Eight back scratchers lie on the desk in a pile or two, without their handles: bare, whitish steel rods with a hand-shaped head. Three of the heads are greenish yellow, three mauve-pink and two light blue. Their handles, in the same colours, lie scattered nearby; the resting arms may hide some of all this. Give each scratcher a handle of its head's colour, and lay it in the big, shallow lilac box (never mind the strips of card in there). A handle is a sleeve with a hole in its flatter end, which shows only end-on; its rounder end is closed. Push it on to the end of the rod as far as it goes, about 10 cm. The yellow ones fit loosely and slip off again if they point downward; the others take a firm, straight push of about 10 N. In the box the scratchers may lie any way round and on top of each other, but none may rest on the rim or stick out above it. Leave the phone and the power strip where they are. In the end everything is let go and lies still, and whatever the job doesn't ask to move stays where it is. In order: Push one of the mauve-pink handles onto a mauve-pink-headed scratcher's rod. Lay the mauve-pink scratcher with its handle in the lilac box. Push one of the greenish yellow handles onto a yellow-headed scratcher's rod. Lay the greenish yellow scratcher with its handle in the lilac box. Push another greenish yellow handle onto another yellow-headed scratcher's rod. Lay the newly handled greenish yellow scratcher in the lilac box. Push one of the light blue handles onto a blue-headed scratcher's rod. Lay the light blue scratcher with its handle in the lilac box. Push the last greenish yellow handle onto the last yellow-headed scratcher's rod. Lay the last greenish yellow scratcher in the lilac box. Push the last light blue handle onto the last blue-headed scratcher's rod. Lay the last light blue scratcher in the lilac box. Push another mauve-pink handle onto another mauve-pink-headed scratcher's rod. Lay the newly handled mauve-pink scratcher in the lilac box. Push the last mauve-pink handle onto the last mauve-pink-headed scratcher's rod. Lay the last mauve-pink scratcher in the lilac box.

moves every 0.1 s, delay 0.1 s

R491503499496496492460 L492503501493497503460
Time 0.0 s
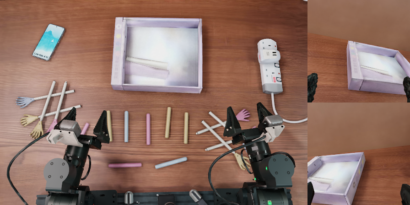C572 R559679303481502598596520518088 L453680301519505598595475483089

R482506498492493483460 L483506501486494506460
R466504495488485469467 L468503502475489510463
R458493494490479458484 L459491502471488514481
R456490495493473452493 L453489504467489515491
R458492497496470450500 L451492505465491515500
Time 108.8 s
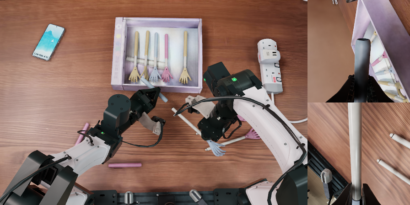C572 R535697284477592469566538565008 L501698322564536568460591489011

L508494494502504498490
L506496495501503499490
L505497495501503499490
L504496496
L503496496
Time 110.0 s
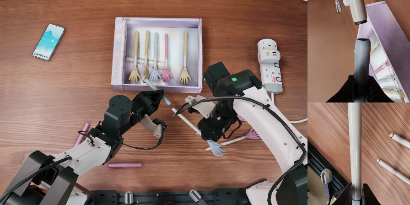C572 R535697284477592469566538565008 L503697320568535565461592492011

L500497500
hold
hold
hold
hold
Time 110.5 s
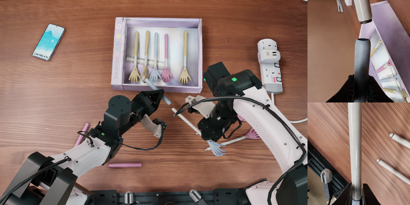C572 R535697284477592469566538565008 L503696320568534565462592493011

hold
L502500498500502499490
R500500500500501500493 L505500495499504498490
R500500500500499500493 L509500491499508498490
R500500500500498501493 L511500488499510499490
L509500490501509500490
L506500493503508502490
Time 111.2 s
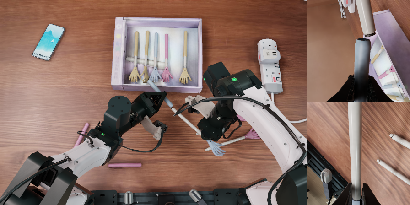C572 R535697284477592469565538566008 L505696318573532560463593495011

R500500500500498501493 L504501495507507505490
L504500495510509508490
L504501495509508507490
L504501496506507505490
L504504496501504503490
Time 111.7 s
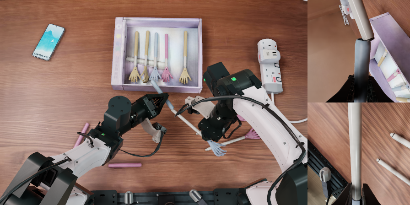C572 R535698284478592469564538567008 L506695317575532558457590507011

L504506495498502502490
L504511494485497495490
L504515492473491488490
R498499501500501501493 L505517491467489484490
R497499501 L506516489466489483490
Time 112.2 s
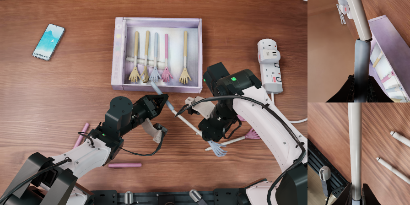C572 R535698284479592468564538567008 L506697316574535558460592495011

R497499501 L508512489475494487490
R497499501 L509508489483498491490
R497499501 L510505489489502494490
R497499501 L511504489492504496490
R497499501 L511503489494505497490
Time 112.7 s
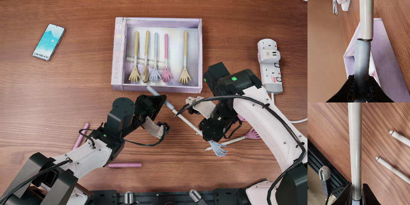C572 R536698284479592468565537567008 L505700316570539560473592472011

R497499501 L511503489495506497490
R497499501 L511502489496506497490
R497499501 L511502489497507498490
R497499501 L508502492497506498490
R497499501 L505501495498505498490
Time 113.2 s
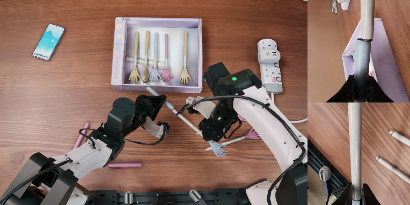C572 R536698284479592468565538566008 L505700316570539560474592470011

R497499500 L500501500499503499490
R497499501 L494500505500501499490
R498500501500501500493 L492497509506502503490
R499500500500502499493 L492494512512503507490
L492492514517504510490
R502500499 L491490516521504512490
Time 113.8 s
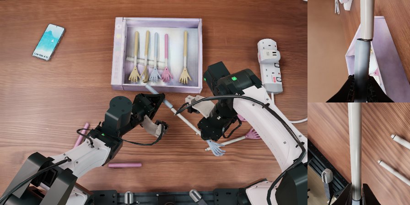C572 R534697285476592469565539565008 L504699317571537560472593476011

R504501498 L494493513516502510490
R505502497500500497493 L495498510510500508490
R505502497500500497493 L496500507505498505490
R505502497500499497493 L497500507504497503490
R505502497 L497500507503496503490
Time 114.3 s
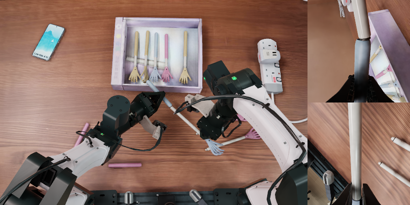C572 R534697285475592469565539565008 L504696318572533561464593491011

R505502497 L496501507502496503490
R504502497 L495502507502496502490
R503502497 L494502507501496502490
R503501497 L494502507501496502490
R502501497 L494502507501496502490
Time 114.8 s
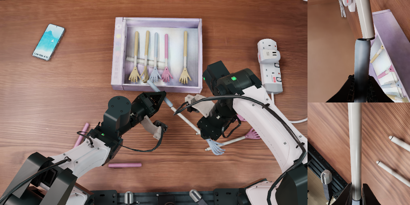C572 R534697285477593470565537566008 L505696318572532561464593493011

R501501498 L494502507501496502490
R501501499 L495503507501497502490
L496502506500497502490
L497502504
L498501503
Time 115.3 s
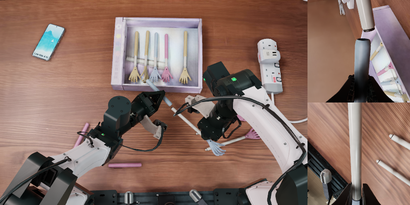C572 R535697285478593470565537566008 L504696319570533563463593493011

L500500502
hold
hold
L501498502
L501497502
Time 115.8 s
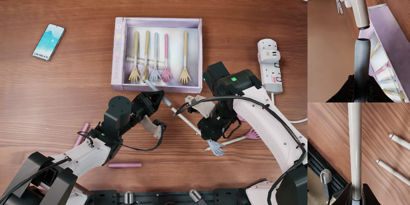C572 R535697285478593470565537566008 L503697319569534564462592492011

L501497502
L501497502
L501498501
hold
hold
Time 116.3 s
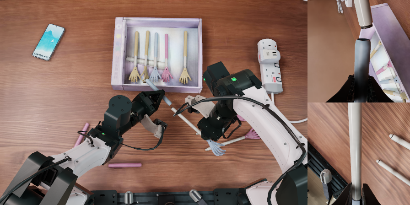C572 R535697285478593470565537566008 L504697320569534564462592492011

hold
R500500500499502500493 L502499498500502499490
R500500500499503499493 L504499496499503498490
R499500500499501500493 L507498492500507498490
R499500499500499500493 L510497489500510497490
L509497490502510499490
L507498493504508501490
L505498495508508504490
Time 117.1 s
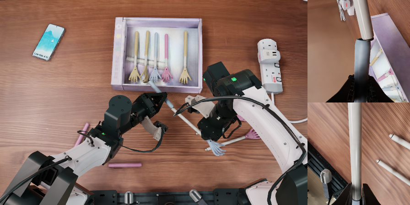C572 R535697285478593470565537566008 L506697318573533559463593494011

L504498495511509507490
L504498494510509506490
R499500501500499501493 L504498494508508505490
L504500494504505503490
L504503493500503502490
